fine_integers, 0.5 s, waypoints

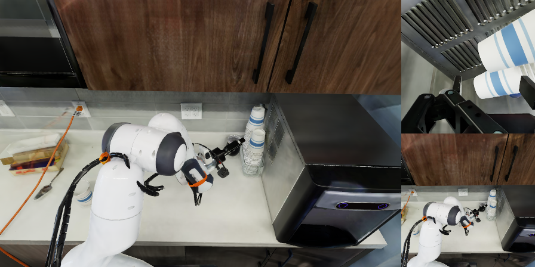R 582 -425 272, 45 -86 26, 52 1 -85, 73. Camera -150 -208 1004, 73 -2 -68, -1 -100 2
58226,-42492,27197,40,15625,-18022,7304

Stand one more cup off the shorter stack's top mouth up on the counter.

58598,-43466,26956,4179,13862,-13670,7296
